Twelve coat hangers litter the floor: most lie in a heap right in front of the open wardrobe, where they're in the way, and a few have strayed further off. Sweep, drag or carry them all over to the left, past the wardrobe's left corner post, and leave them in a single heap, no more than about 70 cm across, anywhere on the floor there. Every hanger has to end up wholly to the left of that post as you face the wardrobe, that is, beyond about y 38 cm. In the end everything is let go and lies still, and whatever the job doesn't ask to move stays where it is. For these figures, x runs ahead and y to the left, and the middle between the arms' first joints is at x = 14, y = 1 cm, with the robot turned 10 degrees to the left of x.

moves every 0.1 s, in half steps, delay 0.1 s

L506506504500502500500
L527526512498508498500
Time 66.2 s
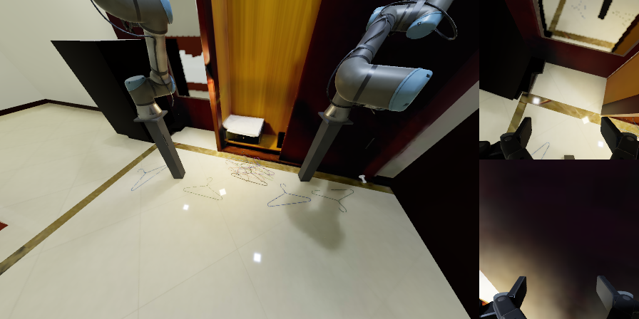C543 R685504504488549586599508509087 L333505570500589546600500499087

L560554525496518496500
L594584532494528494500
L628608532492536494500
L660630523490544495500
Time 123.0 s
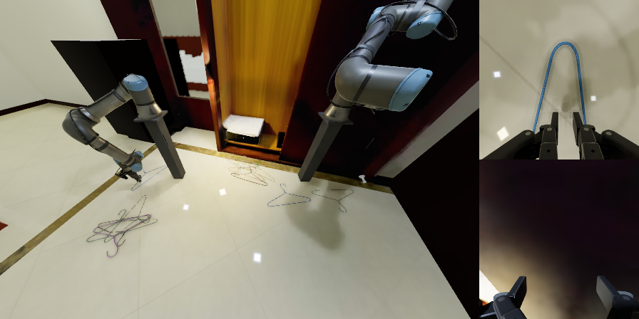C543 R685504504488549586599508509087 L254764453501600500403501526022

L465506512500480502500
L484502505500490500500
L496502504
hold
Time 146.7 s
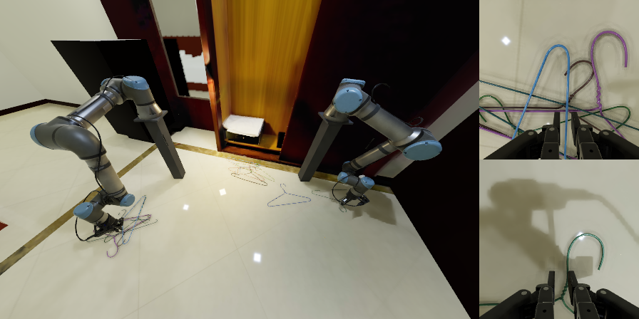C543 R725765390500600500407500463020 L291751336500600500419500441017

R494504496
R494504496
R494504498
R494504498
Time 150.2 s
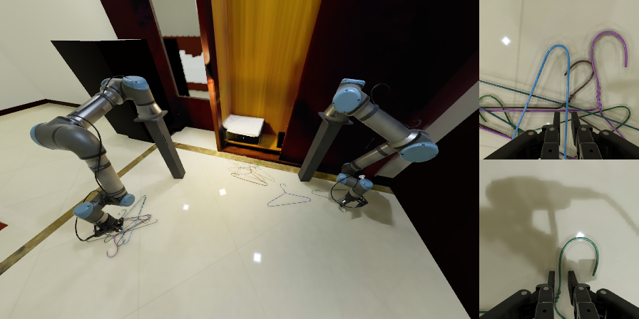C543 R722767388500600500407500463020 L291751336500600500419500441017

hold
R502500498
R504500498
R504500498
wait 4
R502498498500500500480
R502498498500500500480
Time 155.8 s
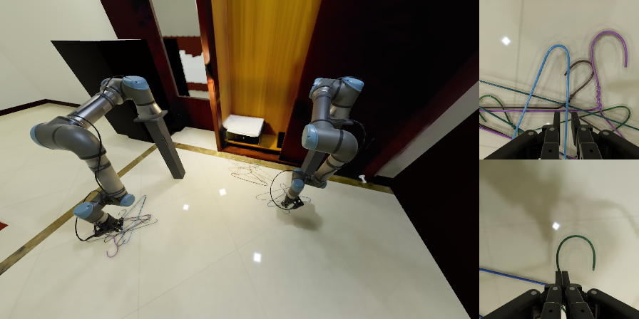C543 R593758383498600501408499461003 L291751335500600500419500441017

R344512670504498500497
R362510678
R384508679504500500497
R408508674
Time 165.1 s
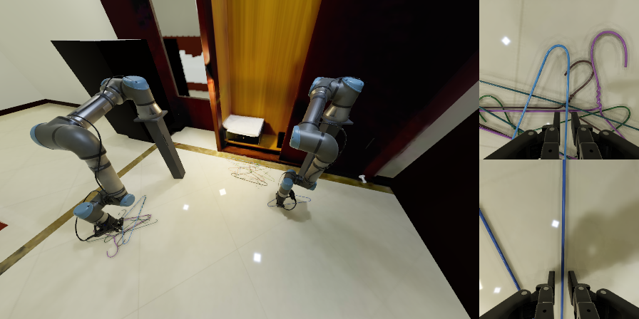C543 R585768389500600500514500401020 L291751335500600500419500441017

hold
R498500496
R498500494
R498500494
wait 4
R500498498
R500496498
R500496498
R500496496
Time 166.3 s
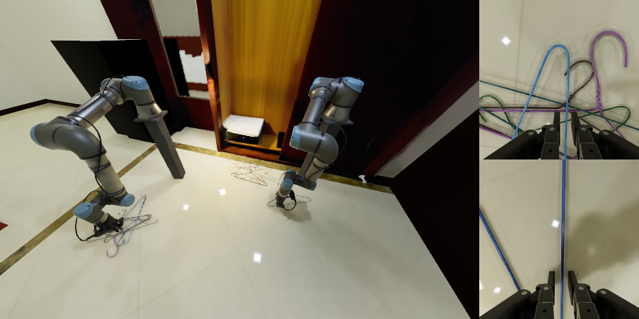C543 R585768389500600500514500401020 L291751335500600500419500441017

R498498496
R498498496
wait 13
R500500500500500500480
R500500500500500500480
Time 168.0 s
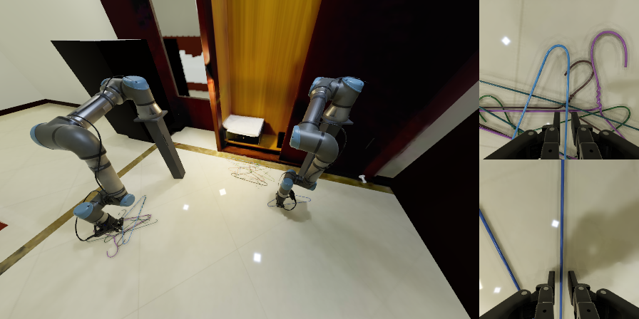C543 R585767389500600500514500401019 L291751335500600500419500441017

R500500500500500500481
R500500500500500500495
hold
hold
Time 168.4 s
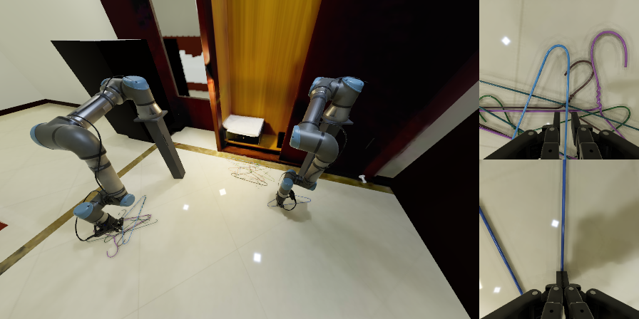C543 R585767388500600500514500401001 L291751335500600500419500441017

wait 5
R493476510
R483450519
R468434532
R460440536
R472464528
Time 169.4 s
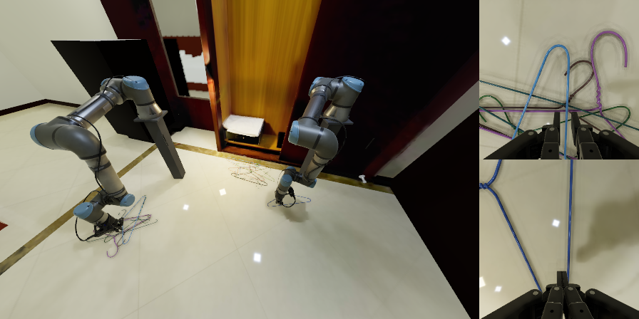C543 R581759392500600500514500401000 L291751335500600500419500441017

R489484513
hold
hold
hold
R502500502500500500520
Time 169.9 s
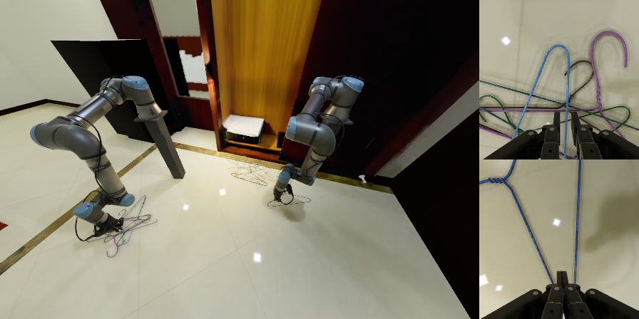C543 R579756394500600500514500401000 L291751335500600500419500441017

R502500502500500500520
R502500502500500500520
R500500500500500500507
hold
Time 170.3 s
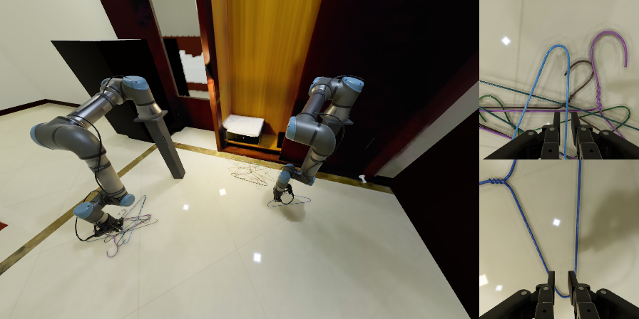C543 R579756394500600500514500401020 L291751335500600500419500441017

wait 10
R513526487
R540570464
R553588455500498500500
R541558474
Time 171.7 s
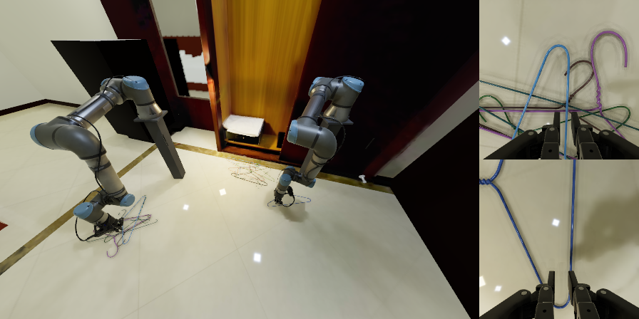C543 R582763390500600500514500401020 L291751335500600500419500441017

R514518495
R502502502
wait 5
R502500504
R502500504502500500500
hold
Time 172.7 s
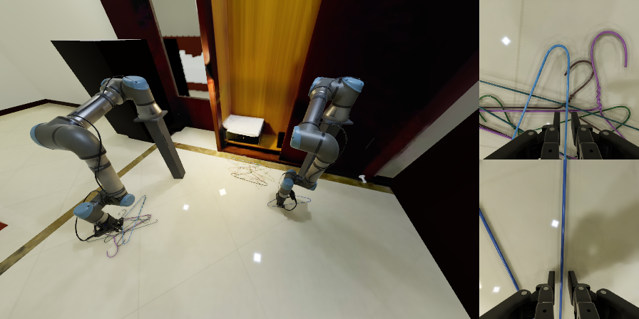C543 R586768389500600500515500401020 L291751335500600500419500441017

hold
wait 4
R498498496
R498498496
hold
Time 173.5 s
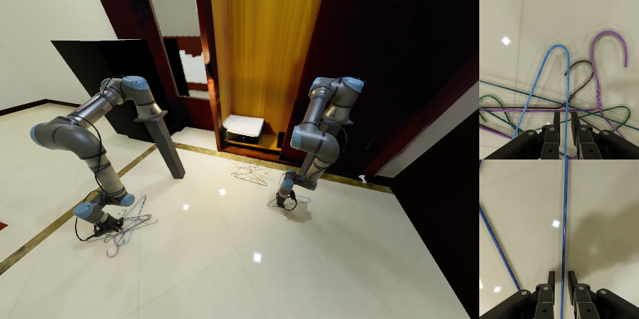C543 R586768389500600501515501401020 L291751335500600500419500441017

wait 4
R500502500
R502502502
R502502504
R504502506
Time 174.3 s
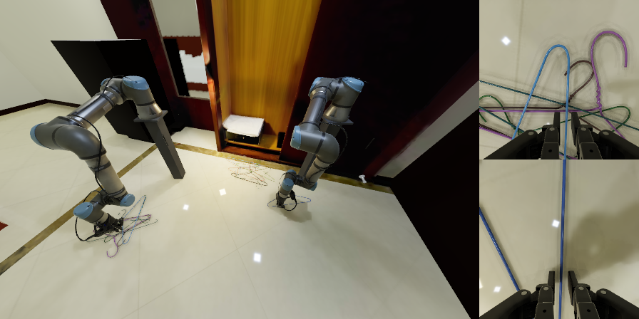C543 R586767388500600500515500401020 L291751335500600500419500441017

R502502506
R502502506
R502502506
R502502506
R502502504
hold
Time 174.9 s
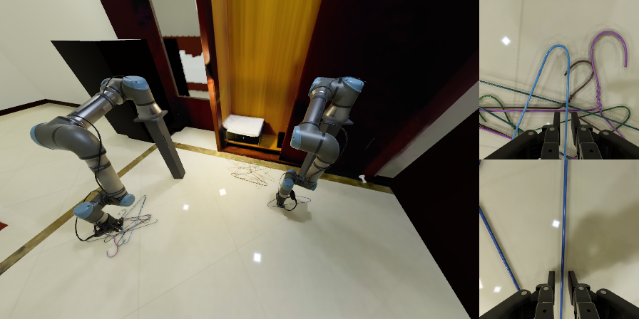C543 R586768389500600501515500401020 L291751335500600500419500441017

hold
hold
hold
R500500500500500500480
R500500500500500500480
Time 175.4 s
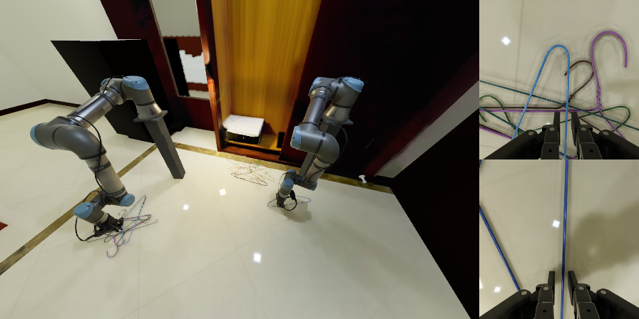C543 R586768389500600501515501401020 L291751335500600500419500441017

R500500500500500500481
hold
hold
hold
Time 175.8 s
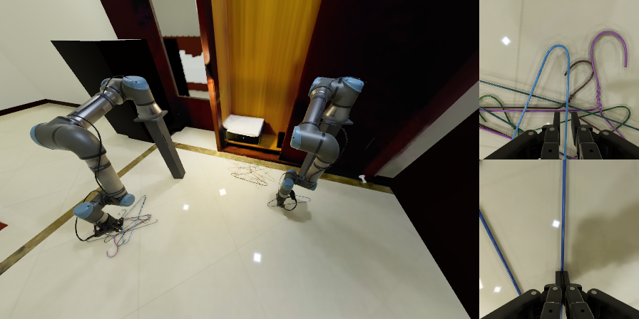C543 R586768389500600501515501401003 L291751335500600500419500441017

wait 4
R490474509
R481448517
R466432528
R456436529
R467462520
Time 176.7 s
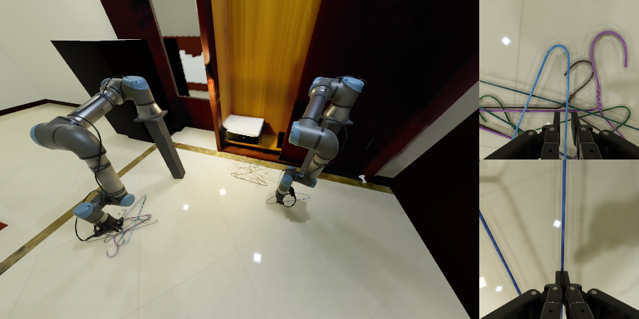C543 R583760393500600501515501401003 L291751335500600500419500441017

R484482507
R498498496
R498498496
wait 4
R496500500
R488500505500496500497
R475504512502490500497
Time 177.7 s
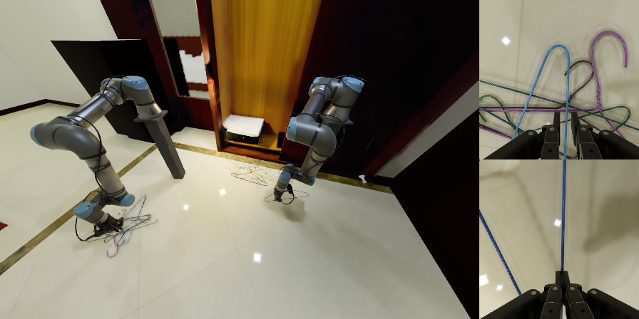C543 R580756395500600501515501401003 L291751335500600500419500441017

R461506520502482500497
R449508525502478500497
R440508536502474502497
R432510544504470502497
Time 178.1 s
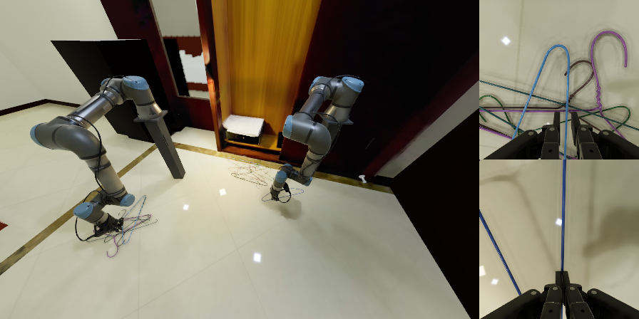C543 R572757398500600502526502403003 L291751335500600500419500441017

R427512552504466502497
R423512561504464500497
R422512567504464500497
R420510573506462500497
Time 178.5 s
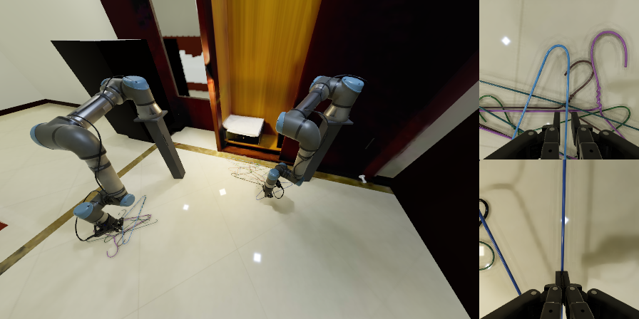C543 R559759407499600503545504411003 L291751335500600500419500441017

R422510577506462500497
R425510583506462498497
R429508584506464498497
R433508582506466498497
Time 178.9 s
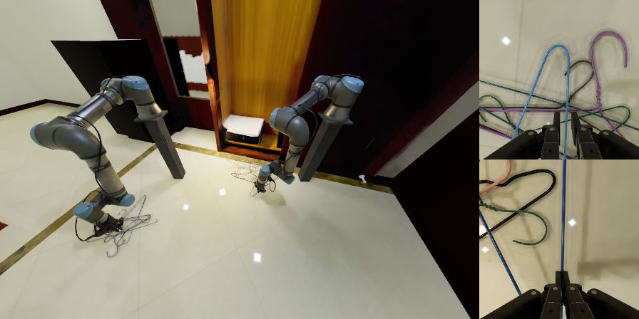C543 R545760420498600506565506424003 L291751335500600500419500441017

R441506580506468498497
R448506575506472498497
R458504569506474498497
R467504556504480498497
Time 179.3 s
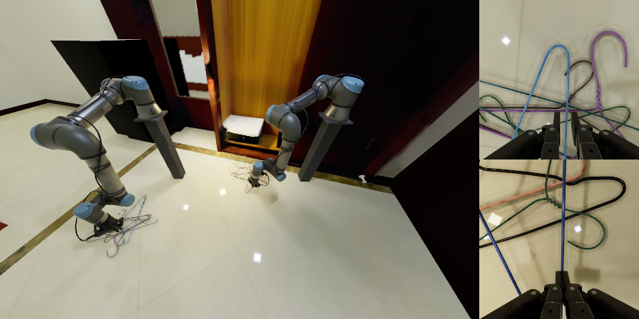C543 R534760433497600509579508439003 L291751335500600500419500441017

R479504543502484498497
R488504529502492498497
R497504516
R502502506
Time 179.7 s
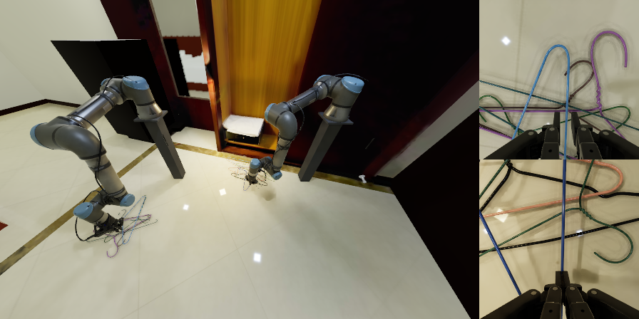C543 R529761440497599511584508446003 L291751335500600500419500441017

R504502504
R504502504
hold
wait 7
R500498500500500500517
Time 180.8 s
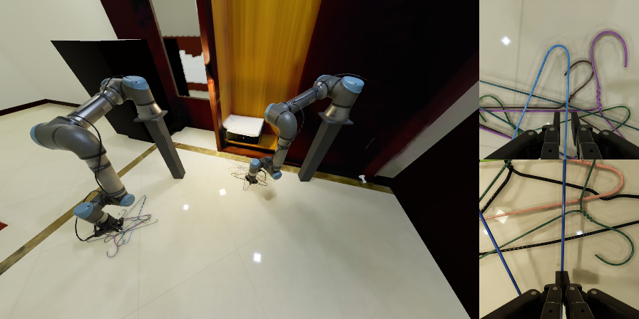C543 R530761440498599511584508446003 L291751335500600500419500441017

R500494500500500500517
R500474500500500500517
R496452498498500502506
R507422488
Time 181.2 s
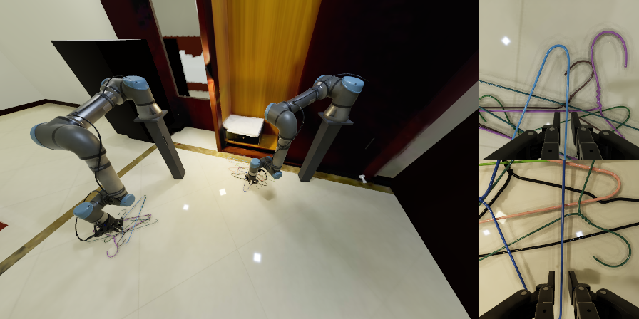C543 R530759441498599511584508446020 L291751335500600500419500441017

R523406477
R544400463
R552404457
R559412452
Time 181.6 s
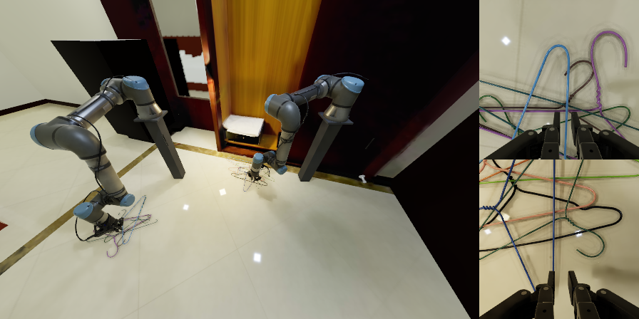C543 R536743437497599511584508446020 L291751335500600500419500441017

R561414450
R565418448
R567418448
R569420448
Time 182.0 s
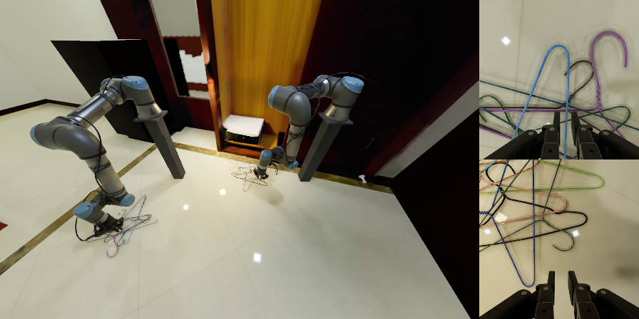C543 R548729429497599511584508446020 L291751335500600500419500441017

R569422448
R571424446
R571424446
R573426446
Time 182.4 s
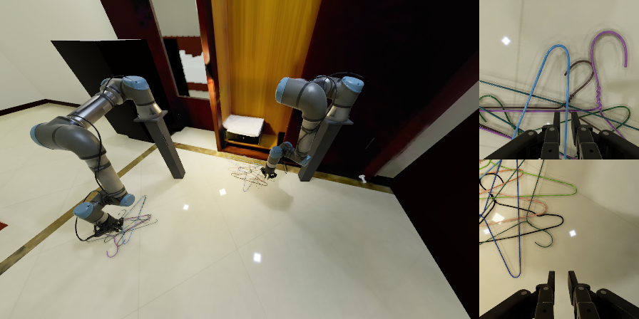C543 R561715421497599511584508446020 L291751335500600500419500441017

R573426446
R573428446
R575426445
R546454463
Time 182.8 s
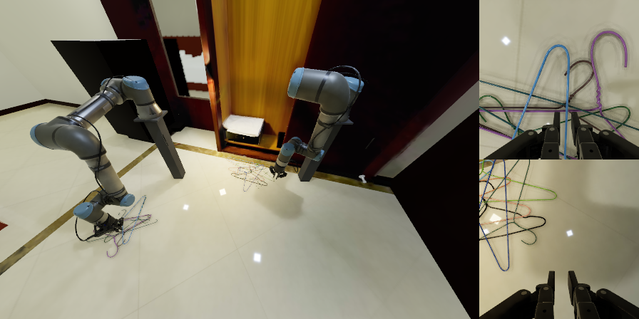C543 R574702412497599511584508446020 L291751335500600500419500441017

R521478481
R498498494
hold
hold
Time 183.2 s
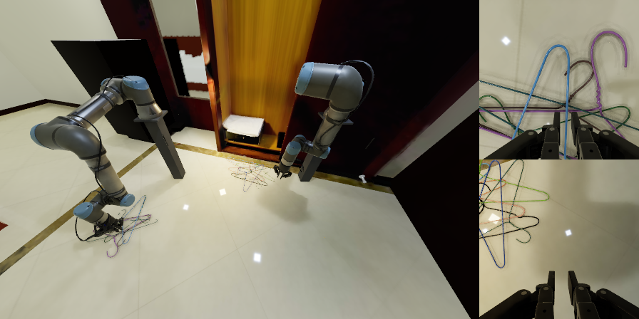C543 R579698409497599510584508446020 L291751335500600500419500441017

L508500496
L529502484500498500500
L566502466498494500500
L607506450498492500500
L647508441498490500500
L683510437500490500500
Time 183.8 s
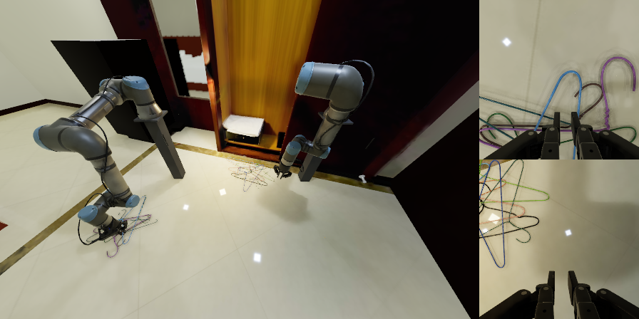C543 R579698409497599510584508446020 L304752329500600499421499438017

L719512441498488500500
L751514449498486500500
L782514465498484500500
L808512488498484498500
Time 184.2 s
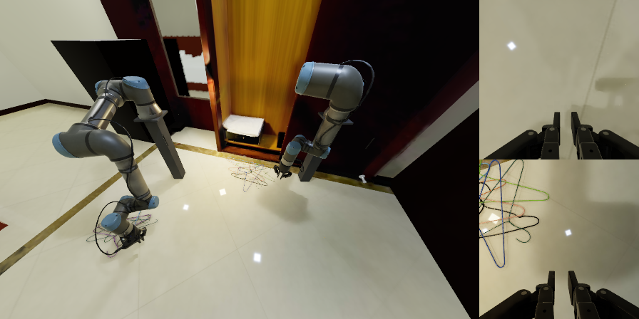C543 R579698409497599510584508446020 L337753319500600498425499433017

L706508502500490498500
L718510523498488498500
L749510549500486500500
L725510547498488500500
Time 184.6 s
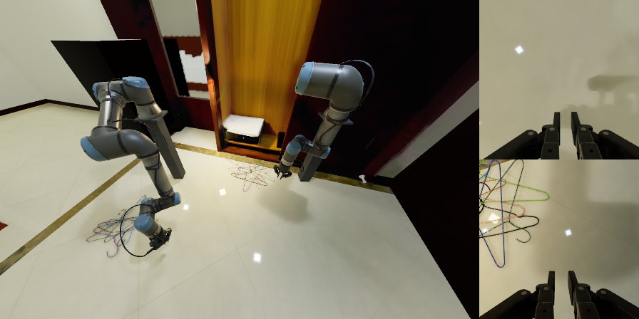C543 R579698409497599510584508446020 L387755319501600497432499427017

L725508571500488498500
L747510604498486498500
L726508599500486498500
L714508622500488498500
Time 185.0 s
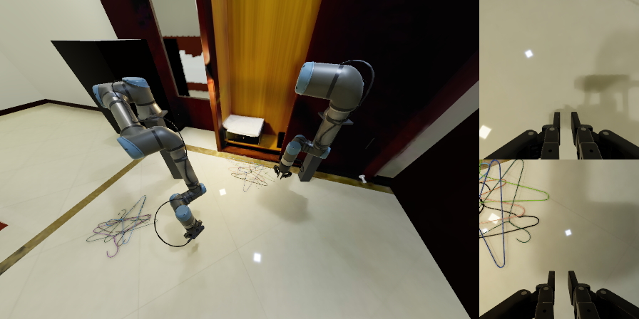C543 R579698409497599510584508446020 L426756330502600496438498422017

L724508655500486498500
L703508644500488498500
L684508663500488498500
L682506694500488498500
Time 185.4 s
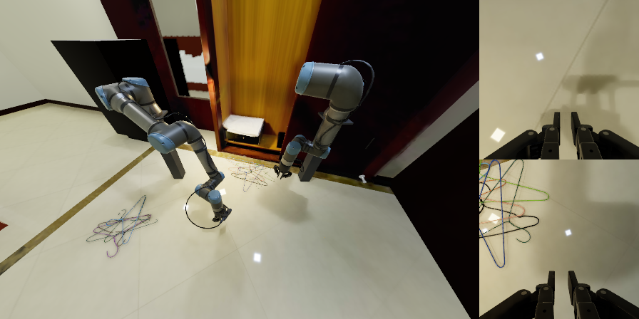C543 R579698409497599510584508446020 L468757356504600496445499417017

L665506679500486498500
L639506684502488500500
L631506707502488498500
L618506691502490498500
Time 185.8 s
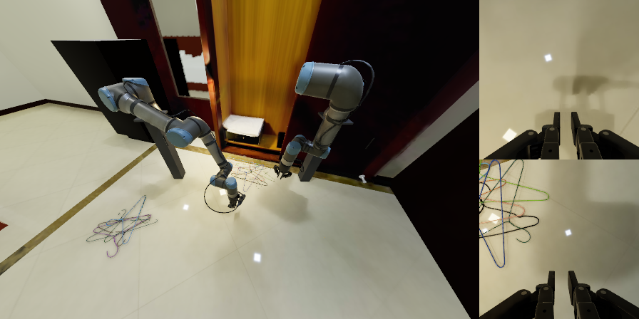C543 R579698409497599510584508446020 L492757381505600496450499413017

L593504689502490498500
L584504699502490500500
L600506769502484500500
L571506742502486498500
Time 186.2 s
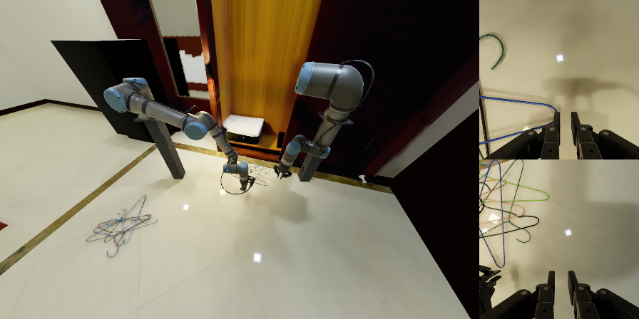C543 R579698409497599510584508446020 L517758426507600498457501409017

L547504710502490498500
L530502671502492498500
L518502627
L507504578
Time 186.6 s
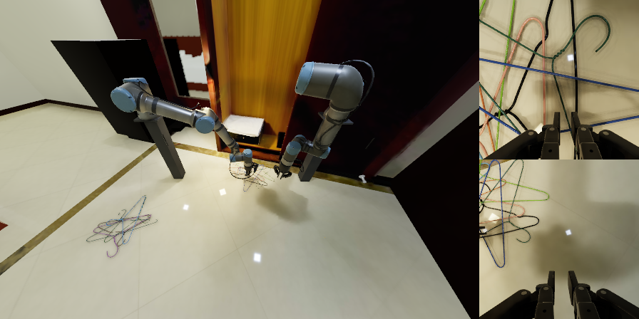C543 R579698409497599510584508446020 L526758462508600500464503407017

L500504536
L498504508
hold
hold
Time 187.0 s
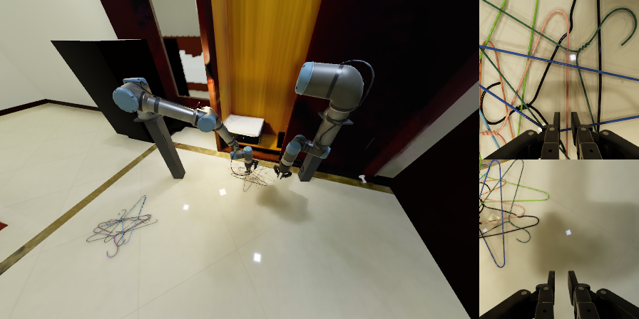C543 R579698409497599510584508446020 L526758470508600500464503407017

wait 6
L502510500
L502534498
L502556496
L498552494
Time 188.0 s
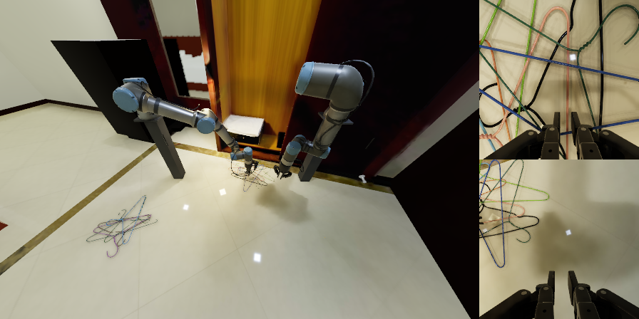C543 R579698409497599510584508446020 L527762469508600500464503407017

L498528494
L498508496
hold
hold
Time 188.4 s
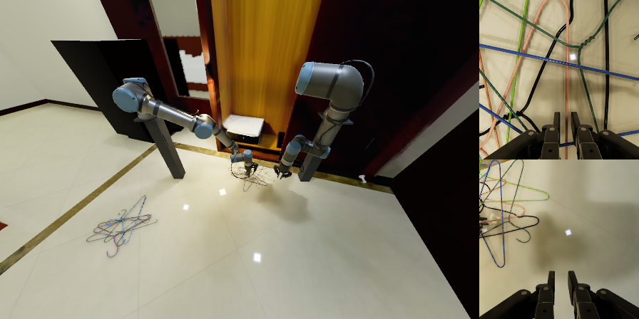C543 R579698409497599510584508446020 L526767469508600500464503407017

hold
hold
L500500500500500500483
L500500500500500500483
L500500500500500500483
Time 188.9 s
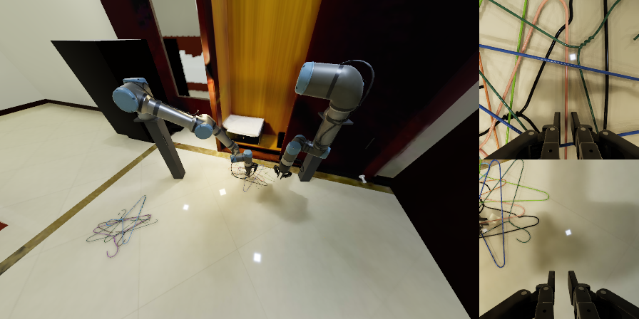C543 R579698409497599510584508446020 L526767469508600500464503407016

hold
L494478492
L487456483
L482438471
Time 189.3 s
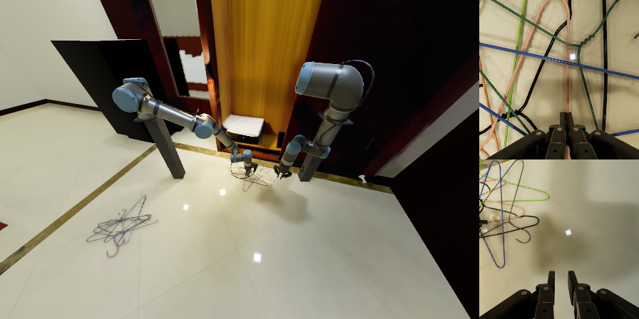C543 R579698409497599510584508446020 L525766468508600500464503407003

L486438467
L489462477
L499480490
L506494502
